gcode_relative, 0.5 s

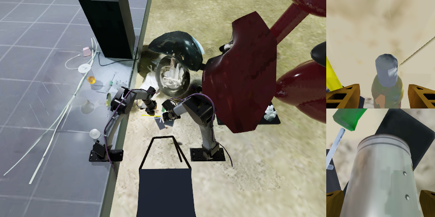R 302 -99 -80, 30 6 -95, 22 -97 1, 74. L 372 34 -128, -13 -31 -94, 97 -24 -5, 46. Camera -136 -27 896, 46 -1 -89, -2 -100 1

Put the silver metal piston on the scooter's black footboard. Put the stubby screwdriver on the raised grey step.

T1 G91 G1 X-0.1 Y-0.1 Z-0.2 A0.0 B0.1 C0.0 S19.3
T2 G91 G1 X-0.1 Y0.1 Z0.1 A0.1 B-0.1 C-0.2 S0.0
